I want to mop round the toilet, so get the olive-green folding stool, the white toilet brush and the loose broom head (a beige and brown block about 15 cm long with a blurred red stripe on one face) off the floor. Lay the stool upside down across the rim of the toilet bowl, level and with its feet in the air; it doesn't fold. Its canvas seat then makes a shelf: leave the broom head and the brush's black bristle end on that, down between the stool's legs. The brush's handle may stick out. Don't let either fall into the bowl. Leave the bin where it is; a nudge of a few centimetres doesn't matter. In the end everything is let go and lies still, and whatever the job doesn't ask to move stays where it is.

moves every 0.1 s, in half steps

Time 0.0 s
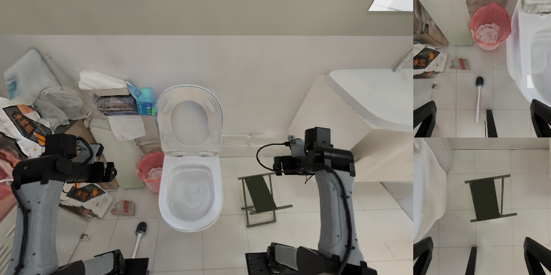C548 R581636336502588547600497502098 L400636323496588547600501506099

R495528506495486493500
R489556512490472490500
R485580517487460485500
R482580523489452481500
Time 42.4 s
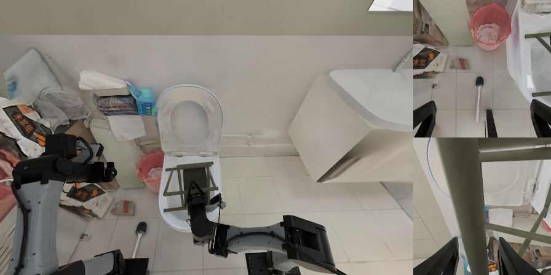C548 R488649321477503597491599495043 L400636323496588547600501506099

R506504501503504483500
R508504502503506483500
R508504502503506483500
R506504501503504486500
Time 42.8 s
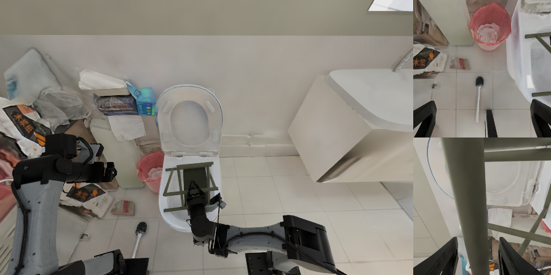C548 R488649321477503597494600496044 L400636323496588547600501506099

R510504476502504489500
R513504452500504493500
R536504436499500496500
R557496434498498497500
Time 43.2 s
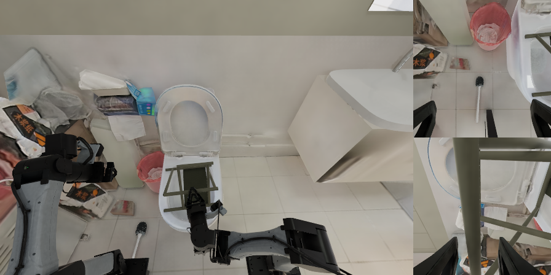C548 R490651314476504597500600496044 L400636323496588547600501506099

R565490453
R572488474496500501500
R580502489493496497500
R574510498492494496500
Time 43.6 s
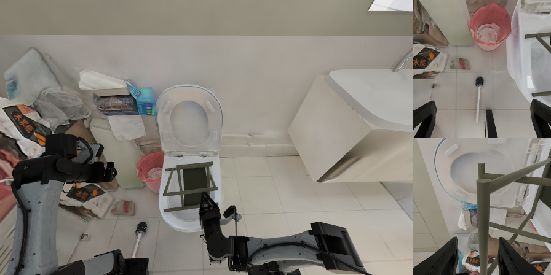C548 R502648309475504597498600495044 L400636323496588547600501506099

R574508505492492496500
R570514513491488494500
R558520513492488491500
R558520521490488492500
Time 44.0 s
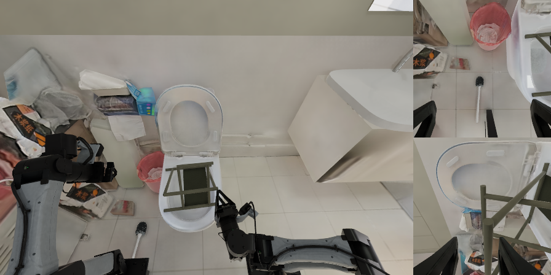C548 R514646311472507596497600492044 L400636323496588547600501506099

R555522527487486492500
R551526528486486490500
R549524532484486491500
R539530532483482490500
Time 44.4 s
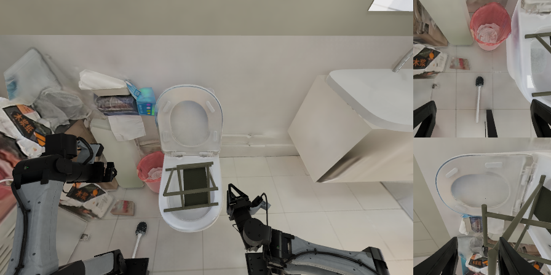C548 R526646318471510595497599488044 L400636323496588547600501506099

R523532523486484490500
R514528517485482493500
R505526514487480495500
R511520519488484496500
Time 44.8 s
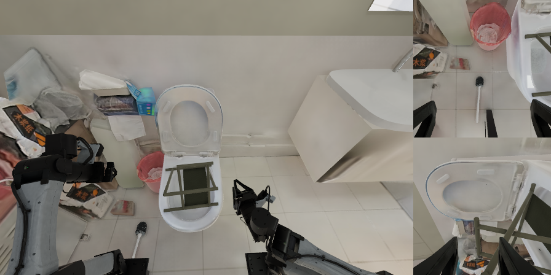C548 R531649323469517594500598482044 L400636323496588547600501506099

R505512511491486497500
R499508506492484498500
R499500503494486502500
R506494505495490503500
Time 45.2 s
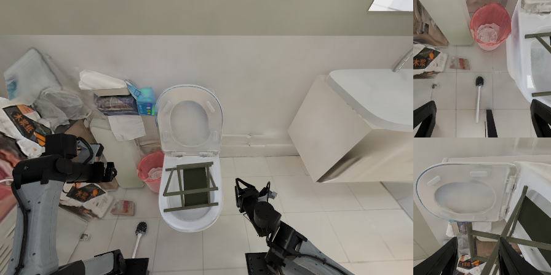C548 R534652326466522592503597478044 L400636323496588547600501506099

R506490505498492504500
R503486505498492504500
R503482505498492504500
R505480507499492506500
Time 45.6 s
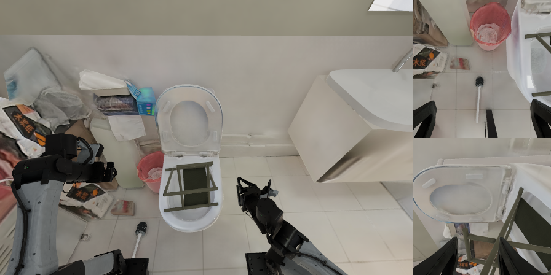C548 R536653327466525590504597475044 L400636323496588547600501506099

R501476502502492506500
R496476498502494506500
R492474496503494505500
R495474496503496505500
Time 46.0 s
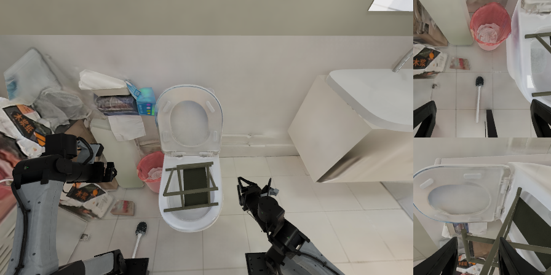C548 R536654328464526590504596473044 L400636323496588547600501506099

R496472498505498507500
R496472498505498507500
R496476498505498507500
R500484500
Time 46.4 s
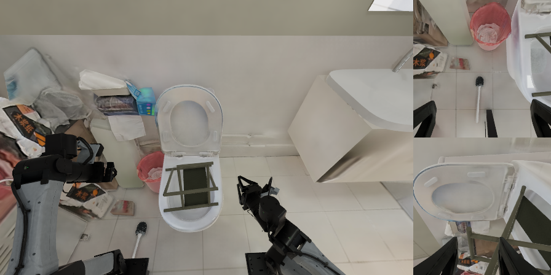C548 R536651328463525590503597475044 L400636323496588547600501506099

R500492500
R500496500
R500496500
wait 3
L493528507497490499500
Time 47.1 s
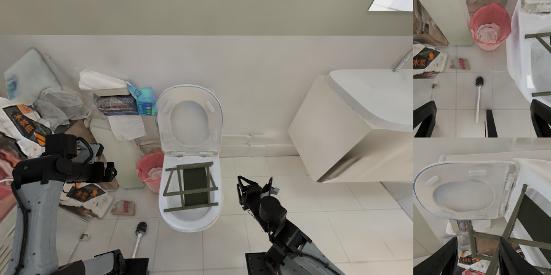C548 R535651327462524589503597475044 L400636323496588547600501506099

L487558514494482499500
L481582518493474497500
L484554519498478501500
L480544524505474504500
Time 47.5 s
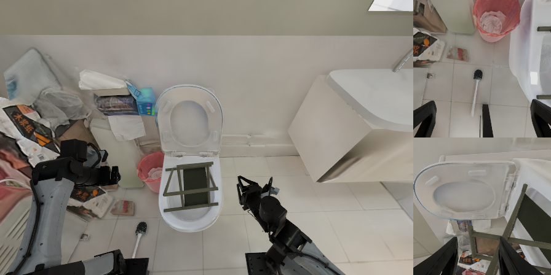C548 R535651327462524589502597475044 L399649324494592540599500516099

L479546529506472505500
L477570526502468503500
L479550522502474503500
L477550526505474504500
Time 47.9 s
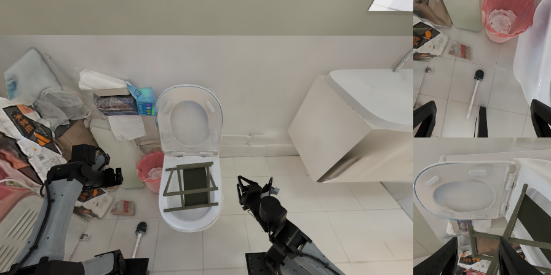C548 R535651327462524589502597475044 L397659326489592537596501527099

L477558530503472505500
L476580529501468504500
L480562524499474503500
L477560526502474503500
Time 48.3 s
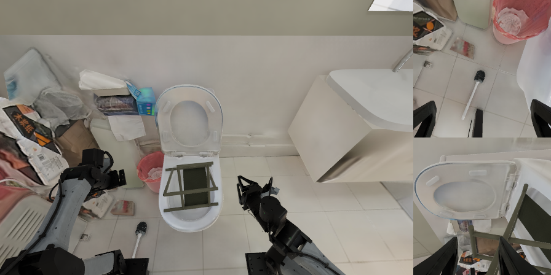C548 R535650327462524589502597475044 L395669328484593534592502539099

L476560529503472505500
L475580527502468506500
L480564521499474506500
L479562522502474506500
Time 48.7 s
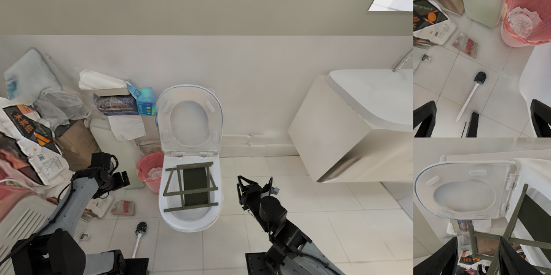C548 R535650327462524589502597475044 L393680330480593530587503549099

L475562524503472508500
L474580523503468508500
L480564516500474507500
L478562518502474506500
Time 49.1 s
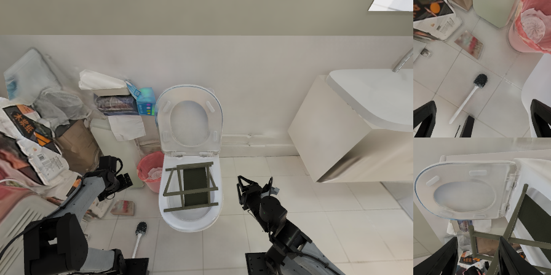C548 R535650327462524589502597475044 L391691332475593526580505559099

L476562521506472508500
L475582520503468508500
L481568511500476507500
L479564515501474509500
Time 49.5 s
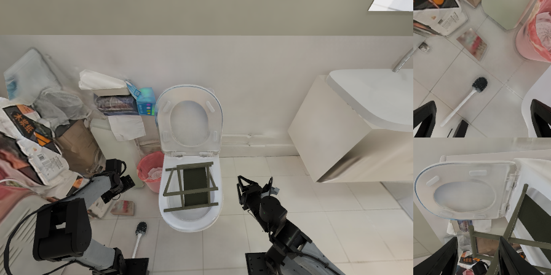C548 R535650327462524589502597475044 L389702334471593522573507568099

L476564519504472509500
L475582517504470509500
L480568506500476507500
L480566506501474509500
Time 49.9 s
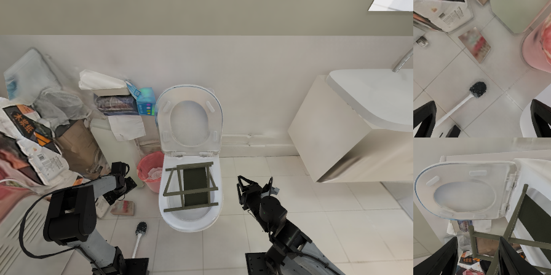C548 R535650327462524590502597475044 L387714336467593518564508576099

L477566513505472511500
L476582514504470512500
L481564508502476511500
L480560509505476511500
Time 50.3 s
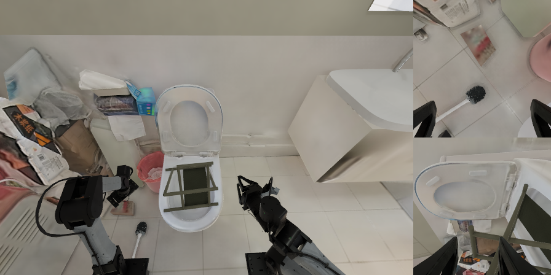C548 R535650327462524590502597475044 L385725338463592514555509583099

L476562514508474512500
L474580515506470513500
L480562509504476509500
L477558513505476511500
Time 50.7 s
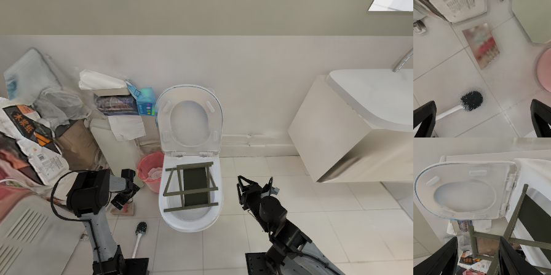C548 R535650327462524590502597475044 L383737339459591511545510589099

L475558520509474513500
L472576519507472514500
L479562505504478512500
L478562500504478512500
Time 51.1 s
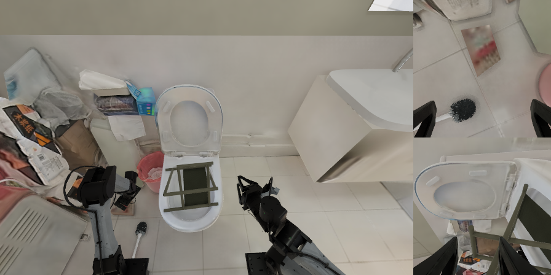C548 R535650327462524590502597475044 L381747341456589509535508593099

L476564507506476513500
L472580512507474514500
L478564500504478512500
L477564494504478512500
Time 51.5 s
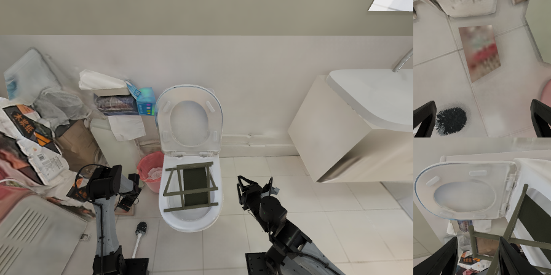C548 R535650327462524590502597475044 L379758344452588508526506596099

L472564498505478514500
L468582503506476513500
L476564490502480511500
L473564485501482512500
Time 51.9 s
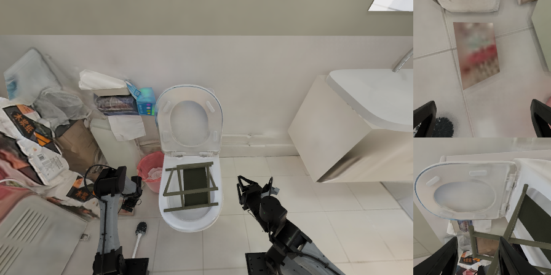C548 R535650327462524590502597475044 L378769346450586507518502598099

L462566487501480512500
L455578492502480513500
L463566482500482510500
L467554474497488509500
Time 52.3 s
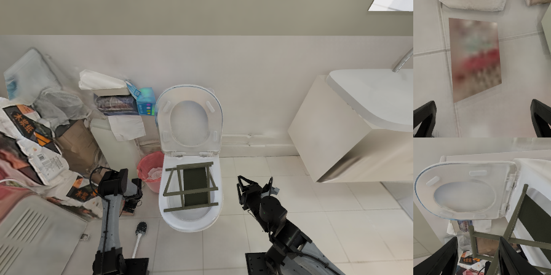C548 R535650327462524590502597475044 L374780347447585507511499599099

L468544478496492508500
L464540483496494508500
L466538479493494507500
L473536475492496506500
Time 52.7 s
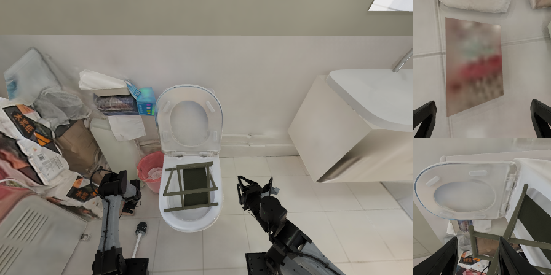C548 R535650327462524590502597475044 L370785349446584507508497600099

L479532473490498507500
L482530474490498507500
L482528474490498507500
L481528472490498507500
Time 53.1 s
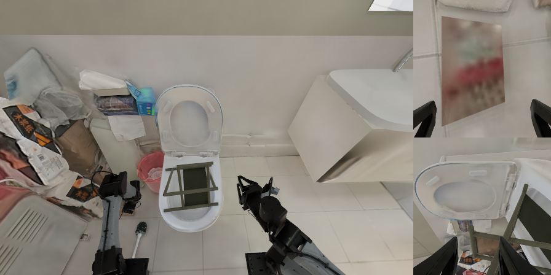C548 R535650327462524590502597475044 L368787349446584507508497600099

L481528472489498505500
L484524470489498505500
L487518470489498505500
L491516470489498505500
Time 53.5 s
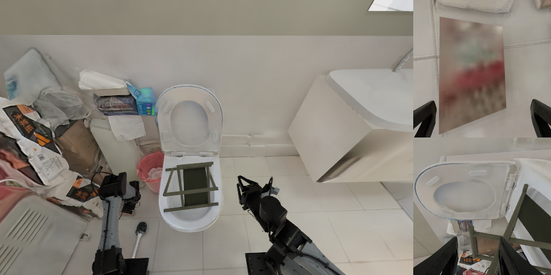C548 R535650327462524590502597475044 L367789349445583507508496600099

L491514470489498505500
L491514470489498505500
L493514468489498505500
L492514471491498504500
L495508479492500503500
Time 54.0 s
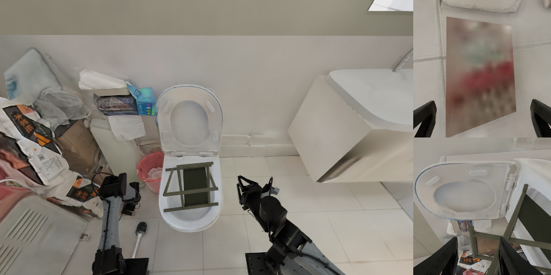C548 R535650327462524590502597475044 L366791346444583504507500600099

L498502489
hold
hold
hold
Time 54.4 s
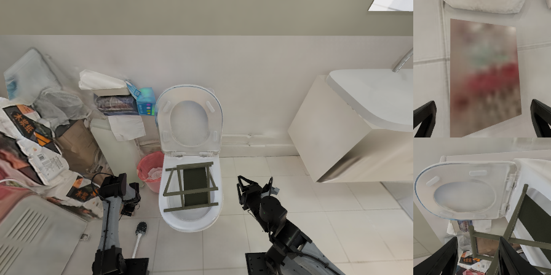C548 R535650327462524590502597475044 L366791346443582503508501600099

hold
L492506503
L484510509
L480518509
L481522504
L481534496
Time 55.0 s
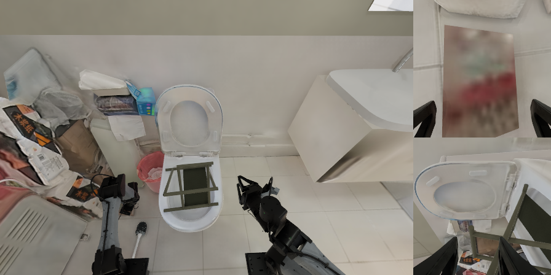C548 R535650327462524590502597475044 L363792347443582504507501600099

L481540496
L480540499
L488528501
L491522504
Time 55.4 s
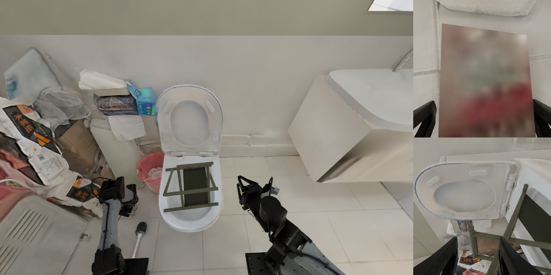C548 R535650327462524590502597475044 L359798346442582502507502600099

L493520507
L493520507
L492522503
L493522500
